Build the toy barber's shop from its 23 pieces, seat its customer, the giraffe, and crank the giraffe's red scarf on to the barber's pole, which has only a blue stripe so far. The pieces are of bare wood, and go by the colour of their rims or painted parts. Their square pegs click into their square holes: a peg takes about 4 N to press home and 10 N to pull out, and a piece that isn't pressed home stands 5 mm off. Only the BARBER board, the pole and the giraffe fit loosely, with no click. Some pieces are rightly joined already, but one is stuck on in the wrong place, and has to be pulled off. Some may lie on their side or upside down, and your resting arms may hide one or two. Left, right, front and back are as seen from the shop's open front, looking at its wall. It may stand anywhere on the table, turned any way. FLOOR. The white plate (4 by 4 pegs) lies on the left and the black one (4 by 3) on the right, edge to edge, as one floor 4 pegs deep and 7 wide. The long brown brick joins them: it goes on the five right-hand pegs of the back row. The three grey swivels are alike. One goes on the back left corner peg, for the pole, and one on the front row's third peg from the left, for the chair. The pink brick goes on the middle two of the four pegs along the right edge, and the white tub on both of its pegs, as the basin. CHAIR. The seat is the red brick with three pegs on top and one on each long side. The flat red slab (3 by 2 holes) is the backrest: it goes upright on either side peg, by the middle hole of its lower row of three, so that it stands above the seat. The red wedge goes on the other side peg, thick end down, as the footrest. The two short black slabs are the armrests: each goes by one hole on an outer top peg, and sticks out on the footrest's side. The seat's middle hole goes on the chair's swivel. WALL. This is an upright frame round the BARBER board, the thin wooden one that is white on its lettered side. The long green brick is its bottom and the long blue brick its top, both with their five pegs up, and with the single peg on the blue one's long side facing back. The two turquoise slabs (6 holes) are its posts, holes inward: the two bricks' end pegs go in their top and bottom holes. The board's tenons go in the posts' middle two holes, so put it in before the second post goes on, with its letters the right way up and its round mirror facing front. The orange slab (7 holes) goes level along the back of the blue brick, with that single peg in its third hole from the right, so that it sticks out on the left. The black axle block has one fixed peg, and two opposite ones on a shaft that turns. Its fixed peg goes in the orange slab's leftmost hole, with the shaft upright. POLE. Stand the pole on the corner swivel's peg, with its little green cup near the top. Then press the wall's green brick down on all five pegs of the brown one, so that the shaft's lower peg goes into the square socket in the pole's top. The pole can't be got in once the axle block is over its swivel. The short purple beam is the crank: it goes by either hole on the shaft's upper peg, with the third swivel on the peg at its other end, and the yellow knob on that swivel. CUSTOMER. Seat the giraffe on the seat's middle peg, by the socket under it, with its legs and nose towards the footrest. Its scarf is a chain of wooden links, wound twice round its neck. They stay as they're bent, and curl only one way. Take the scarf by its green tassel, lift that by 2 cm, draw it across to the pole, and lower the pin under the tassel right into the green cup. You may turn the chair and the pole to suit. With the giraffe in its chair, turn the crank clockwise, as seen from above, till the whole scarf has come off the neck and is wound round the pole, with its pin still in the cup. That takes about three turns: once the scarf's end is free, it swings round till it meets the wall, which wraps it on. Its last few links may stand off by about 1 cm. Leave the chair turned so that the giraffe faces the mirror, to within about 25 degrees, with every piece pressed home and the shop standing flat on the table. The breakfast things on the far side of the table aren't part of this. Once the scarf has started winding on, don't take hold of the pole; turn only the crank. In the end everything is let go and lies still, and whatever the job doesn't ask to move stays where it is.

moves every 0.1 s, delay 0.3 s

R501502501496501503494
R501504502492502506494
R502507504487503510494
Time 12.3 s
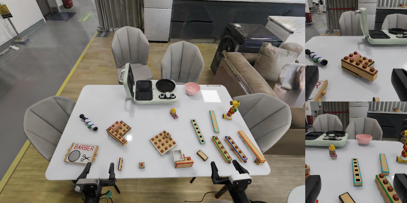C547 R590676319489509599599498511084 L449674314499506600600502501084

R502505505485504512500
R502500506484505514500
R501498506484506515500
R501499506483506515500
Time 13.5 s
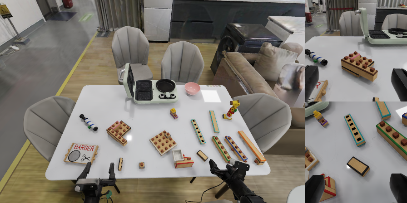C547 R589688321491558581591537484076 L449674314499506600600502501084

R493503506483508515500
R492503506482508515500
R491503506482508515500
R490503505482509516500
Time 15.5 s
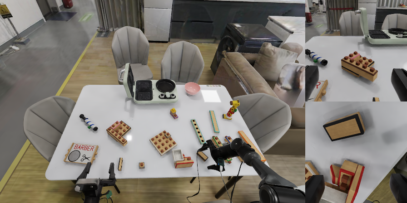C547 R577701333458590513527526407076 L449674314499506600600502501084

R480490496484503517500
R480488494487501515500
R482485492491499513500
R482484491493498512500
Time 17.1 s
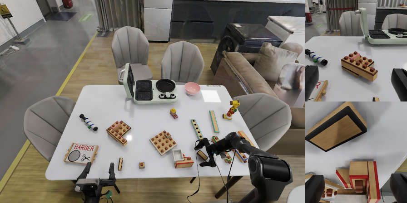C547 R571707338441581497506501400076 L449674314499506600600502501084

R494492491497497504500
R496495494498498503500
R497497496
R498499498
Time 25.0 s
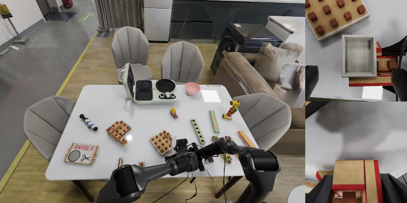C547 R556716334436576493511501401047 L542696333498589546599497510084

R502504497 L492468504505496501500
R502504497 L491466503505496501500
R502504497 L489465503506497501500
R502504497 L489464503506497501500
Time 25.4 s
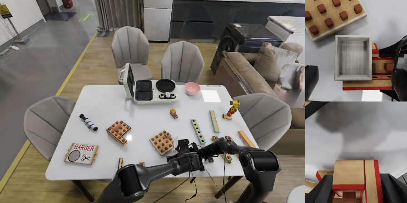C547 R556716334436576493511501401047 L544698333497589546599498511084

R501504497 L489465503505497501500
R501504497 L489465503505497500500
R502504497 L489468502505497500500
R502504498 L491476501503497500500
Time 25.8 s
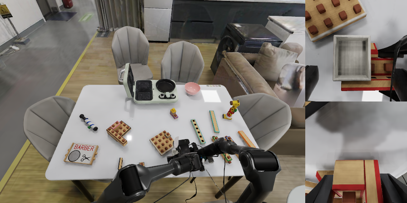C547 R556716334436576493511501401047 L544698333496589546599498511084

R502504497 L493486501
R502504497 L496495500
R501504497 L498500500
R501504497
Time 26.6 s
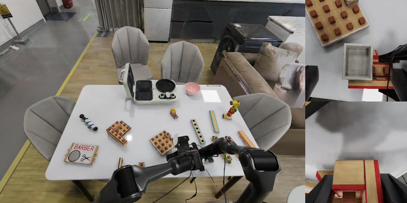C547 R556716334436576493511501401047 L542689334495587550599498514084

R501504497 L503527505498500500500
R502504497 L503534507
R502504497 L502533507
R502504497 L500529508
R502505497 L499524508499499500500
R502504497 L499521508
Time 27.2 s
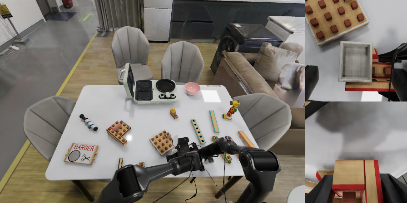C547 R556716334436576493511501401047 L543695335495587549599498514084

R501504497 L499519507
R501504497 L498517506
R502504497 L498514504
R502504497 L498514504
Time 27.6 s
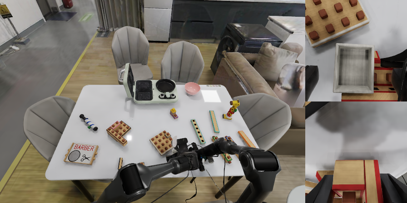C547 R556716334436576493511501401047 L543700337496587549599497514084

R502504497 L498515505
R501504497 L497516506
R501504497 L497514504
R502505497 L497511503
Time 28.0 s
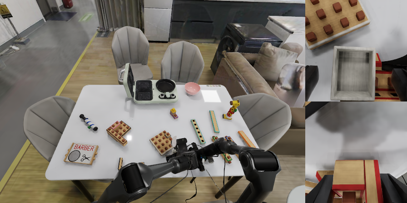C547 R556716334436576493511501401047 L543703338496587549599497514084

R502504498 L497509502
R502504497 L497509501499500501460
R501504497 L498509501499500501460
R501504497 L498508501499500501469
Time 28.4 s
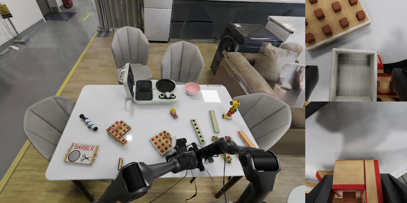C547 R556716334436576493511501401047 L543704339496587549599497514084

R502504497 L499507501499500501487
R502504497 L498506500499500501488
R502504497 L498506499499500501488
R501504497 L499506499
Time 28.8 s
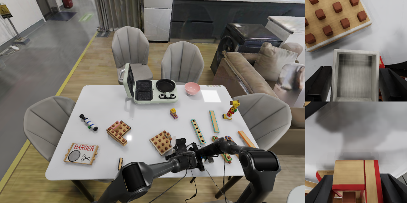C547 R556716334436576493511501401047 L543705339495587549599497515052

R501504497 L499505499
R502504497 L499505499
R502504498 L499505499
R502504497 L499505499
R501504497 L499505499
R501504497 L499505499
R502504497 L499505499
R503506499499500498490 L502494502501500499490
R505507500500500497490 L504484504503500497490
R508511499500499495490 L506478507504501496490
R512516499501499492490 L508472509506501494490
R515520498501499490490 L509465510507501493490
R518524498501498489490 L510459512509501492490
R517523498501498489490 L509458512508501492490
R517522498501498489490 L509456511508501492490
R514519498501499491490 L507457509507501493490
R512516499501499493490 L506459508506501494490
R509512499501499495490 L505462505504501495490
R506508500500499496490 L504465504503500496490
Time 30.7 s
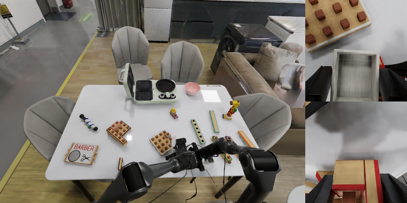C547 R556716334436577493511501401047 L543705339495587549599497514052

R503505500500499498490 L503467502502499496490
R504506501 L503467503502499496490
R504505501 L502471502502499496490
R503504502501500498490 L502473503502499496490
R502502502 L502476502502499497490
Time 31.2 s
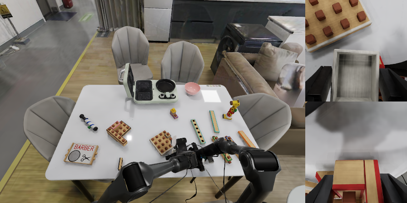C547 R556716334436576493512500401047 L543704339495588548599499514052

R502501502501500499490 L501478502502499497490
R501500502501501500490 L501481501502499498490
R501500502 L502481502502499497490
R502500502 L501480502502499497490
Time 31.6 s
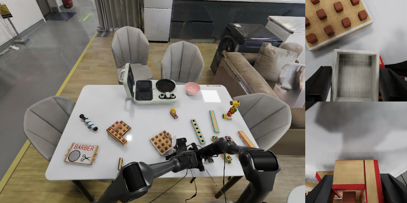C547 R556716334436576492512500401047 L542704339494588547599499514052

R502500502 L501480502502499497490
R502500502 L502480502502499497490
R502500502 L502480502502499497490
R502500502 L502480502502499497490
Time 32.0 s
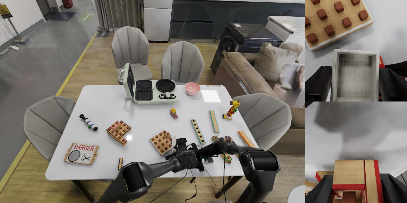C547 R555716334435576492512500401047 L542704339494588547599499514052

R502500502 L502481502502500497490
R503500502 L502483502502500497490
R503501502 L502485502502500497490
R504502502 L503486502502500497490
R504502503 L503488502502500497490
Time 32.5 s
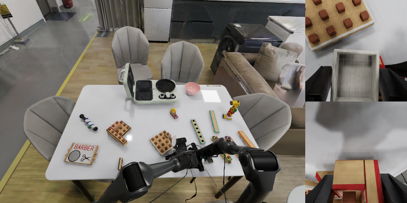C547 R555715334435575493512500401047 L542704339493588547599500515052

R505503503 L504490502501500497490
R506504503500500497490 L504492502
R506505503500501497490 L504494502
R506506503500501497490 L504495502
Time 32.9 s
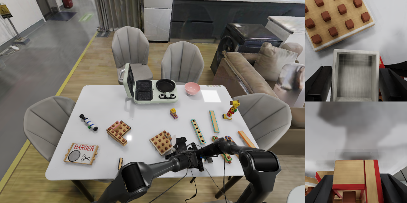C547 R554714333433574492512500401047 L541702339493588547599501515052

R506507502500501496490 L504496501
R506507502500501496490 L503496501
R506507502500501496490 L502497501
R511514502500501493490 L506497504503500496490
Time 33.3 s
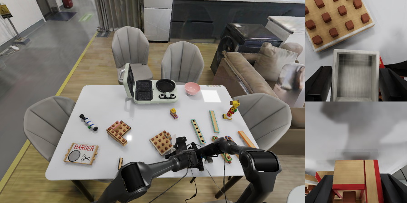C547 R554714334433574493512501401047 L541702339493588547599501514052

R516521501501500490490 L509498508505500494490
R520527500501500487490 L511487511507501492490
R524531498501499485490 L512475513509501491490
R522529497500499486490 L513464515511502490490
R520528496499500487490 L513454517512502489490
R519527496499500488490 L512452516512502490490
R519528495498500488490 L511451514511502490490
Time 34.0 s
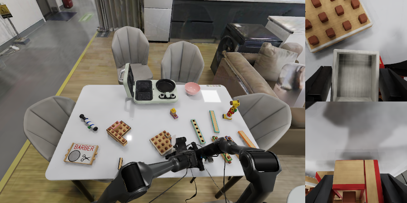C547 R555715334435576494512503401047 L542703339495587548599498514052

R519528494498500488490 L509455511509501491490
R518528493497500488490 L507458509507501492490
R514523494497500491490 L505466505505500494490
R510518495497501494490 L503473502503500496490
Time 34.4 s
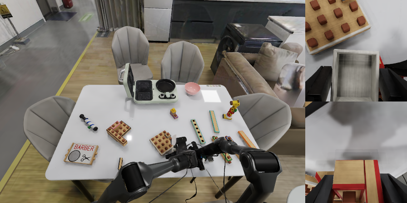C547 R556714335435576495512504401047 L542702340495587550599498514052

R509516496497501495490 L502477501502500497490
R508514496497501495490 L502482502501500497490
R507513497497502495490 L501486502501500497490
R507512498497502496490 L501489502
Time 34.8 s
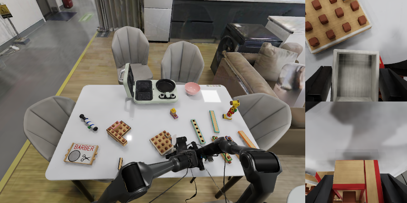C547 R555714335435575494513504401047 L542701340494587548599499514052

R506511498497502496490 L502492501501500498490
R505510499497502497490 L501494500
R505509500498502497490 L501496500501500499490
R503507500498502498490 L500499499500500499490
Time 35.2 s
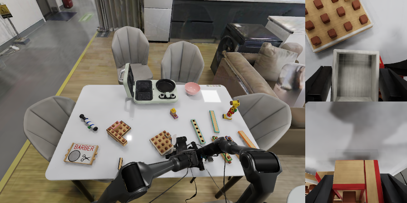C547 R555714334434575494514504401047 L542701339493588548599500515052

R503507499497502498490 L500499499
R504508499497502498490 L500499500
R504508499497502498490
R504507499497502498490
R504507499497502498490
R504508499497502498490
R504508499497502498490
R504508499498502497490
R504508499497502497490
R505508500497502497490
R505508500497502497490
R505508500497503497490
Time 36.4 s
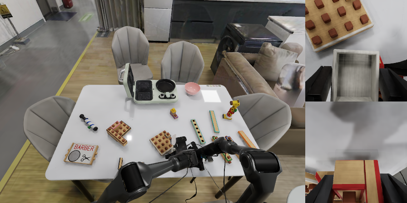C547 R555713334434575493514504401047 L541701339493588548599499515052

R512518499498502493490 L506495506503501497490
R520528498498501488490 L511490511507501493490
R522530497498501487490 L513476514510502491490
R522531495498501487490 L514461517512502490490
R519529494497501488490 L511459516511502491490
R518528493497500489490 L511459515510502492490
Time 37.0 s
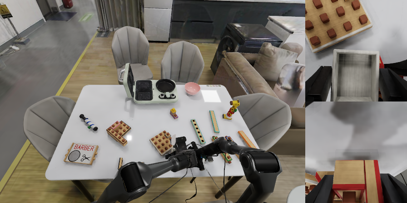C547 R555714335435576494514505401047 L542702340495587548599497515052

R518528493497500489490 L511457514510502492490
R518528492496500489490 L511455514510502492490
R518528492496500489490 L510452513510502492490
R518528492496500489490 L509448513510502492490
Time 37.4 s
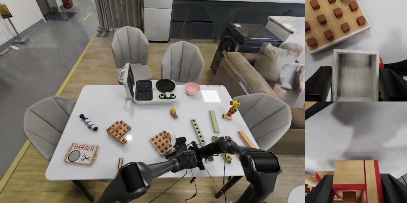C547 R556714335436576495513505401047 L542702340496587550599496514052

R518529492496500489490 L509445512510501491490
R515525492496501491490 L505456507506501494490
R513523492496501492490 L503465503503500496490
R513523492496501492490 L503468503503500496490
R511520493496501493490 L502475503502500497490
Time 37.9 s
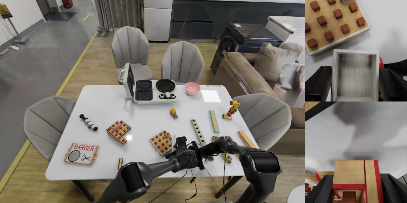C547 R556714336436576496513506401047 L542702340495586550599497514052

R509517495496502494490 L501481502502500497490
R508515495496502495490 L501485502502500498490
R507514496496502496490 L501489501501500499490
R506513496496502496490 L501491501
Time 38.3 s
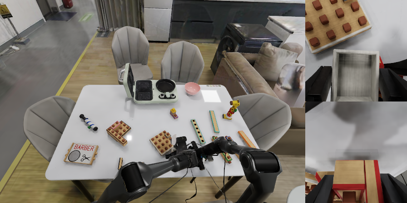C547 R555714335435576494514505401047 L542701340494587549599498515052

R505511496496502497490 L500493500500500500490
R504510497497503498490 L499496500
R503508497496503498490 L499498499499500501490
R503507497496503499490 L499500498
R503508497496503498490 L499500499
R503508497496502498490
R503508497496502498490
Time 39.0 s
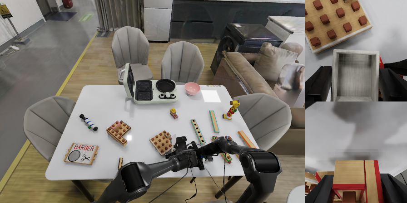C547 R555713335434575494514505401047 L542701340494587548599499515052

R503508497496502498490
R503508497496502498490
R503508497496502498490
R503508497496502498490
R504508497497503498490
R509517497497502495490 L499501500500500501490
R513524497498501492490 L498502501501501502490
R513524497498501491490 L498502501
R516528497499500490490 L498502501
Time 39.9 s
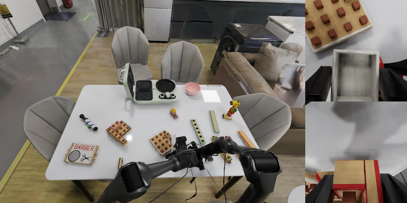C547 R555713335434575494514504401047 L542701339494588548599499515052

R519533497499500488490 L497503502502502503490
R521535497500500487490 L497503502502502503490
R521534497500500487490 L497501502502502504490
R520531497500500487490 L497497502505502504490
R519529498500500488490 L497495502507502504490
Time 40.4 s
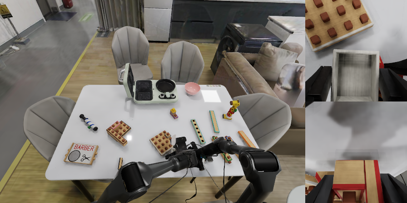C547 R555715334435575493514504401047 L542702339494588547599499515052

R519529498500500488490 L497496503504502506490
R519529498500500488490 L498497504500502508490
R519529498499501488490 L497497505498503505490
R519529497500500488490 L495500505496504501490
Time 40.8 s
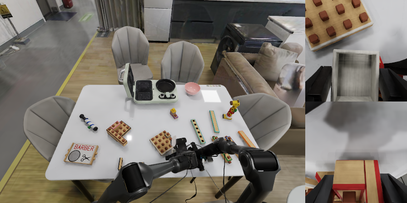C547 R555715334435576493515504401047 L542703339494587549599499515052

R519529497501498488490 L490522499497504503490
R519529497501498488490 L487540494498504506490
R519529497501498488490 L489545490499503512490
R519529497501498488490 L492543489501502516490
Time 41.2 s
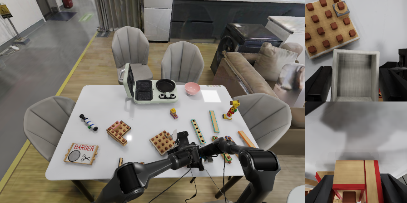C547 R555716335435576494513503401047 L544689342501585553598489515052

R519529497501498488490 L493541491497503516490
R519529497501498489490 L491543493492503515490
R519529497501498489490 L489546494491503515490
R519529497501498488490 L488548493492503516490
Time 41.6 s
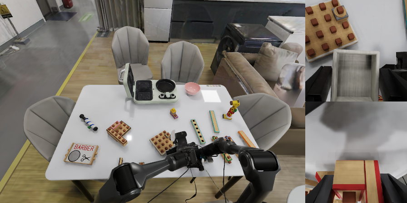C547 R555716335436576494513503401047 L544689342504582557598486515052

R519528497501498488490 L487549493493502516490
R519529497501498489490 L487549493493502515490
R519529497501498489490 L488548493493502515490
R519528497501497489490 L489542494494502513490
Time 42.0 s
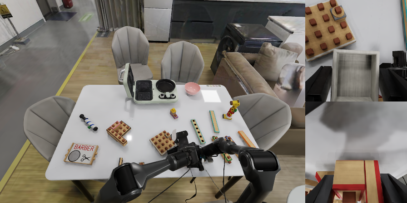C547 R555716335436576494513503401047 L545688342504583556598486514052

R519529497501497489490 L491530495496501509490
R519528497501498489490 L494517497498501505490
R519528497501497489490 L497506499
R519528497501497489490
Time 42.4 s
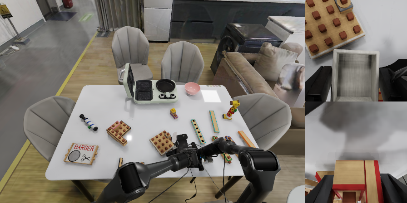C547 R555716335436576494512503401047 L543697341497585552599496513052

R519528497501498489490
R519528497501498489490
R514520498500498491490
R508512499500499493490
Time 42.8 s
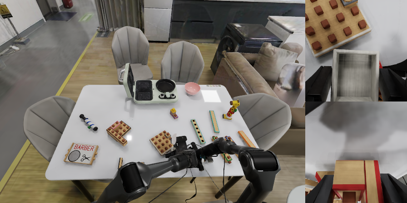C547 R555716335436576494512503401047 L541700340494586551599499513052

R503506500499500495490
R500500500499500497490
R499498500
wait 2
L500496500
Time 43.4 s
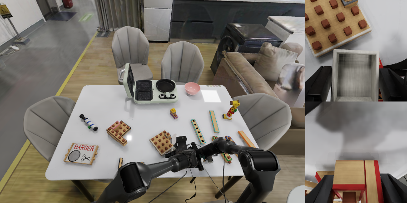C547 R555716335437577494510500401047 L541700340494586551599499513052

L500493500
L499490500
L499487500
L500485500
